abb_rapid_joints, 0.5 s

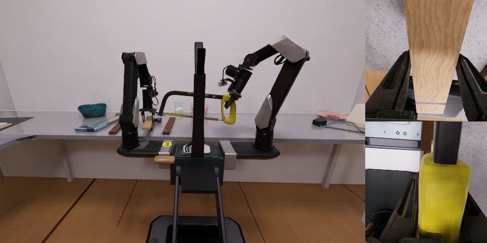R joints 47 71 -48 44 14 -42, 95 -164 194, -2 44 -90, 100 3 -1, 25. L joints -10 101 -47 34 1 -18, 218 292 64, -8 -1 -100, 12 -99 0, 45. Camera -787 40 389, 95 3 -31, 4 -100 0
T_ROB_R: MoveAbsJ [46.7,70.8,-48.0,44.1,14.3,-42.3], vmax, fine, tool0;
T_ROB_R: g_MoveTo 25.1;
T_ROB_L: MoveAbsJ [-10.3,101.3,-46.8,34.4,1.3,-18.0], vmax, fine, tool0;
T_ROB_L: g_MoveTo 44.7;

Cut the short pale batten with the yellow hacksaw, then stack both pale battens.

T_ROB_R: g_MoveTo 14.3;
T_ROB_L: MoveAbsJ [-30.7,102.8,-49.0,34.7,1.4,-35.6], vmax, fine, tool0;
T_ROB_L: g_MoveTo 0.0;
